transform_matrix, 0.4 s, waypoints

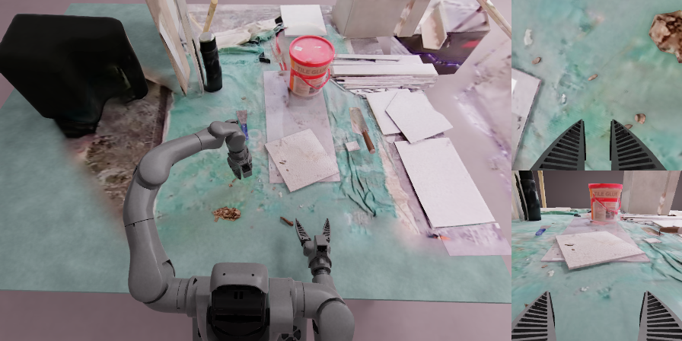R 342 -259 68, 93 1 -36, 2 -100 3, 119. L 563 40 63, 7 -7 -100, -43 90 -9, 35. Camera -88 -44 1187, 52 2 -86, 3 -100 -1
right matrix: 0.363 0.024 0.932 0.342 0.035 -0.999 0.013 -0.259 0.931 0.028 -0.363 0.068; gripper: 0.119
left matrix: -0.899 -0.432 0.070 0.563 -0.436 0.898 -0.065 0.040 -0.035 -0.089 -0.995 0.063; gripper: 0.035

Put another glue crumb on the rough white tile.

left matrix: -0.967 -0.254 -0.005 0.543 -0.254 0.967 0.000 0.107 0.005 0.001 -1.000 0.048; gripper: 0.037
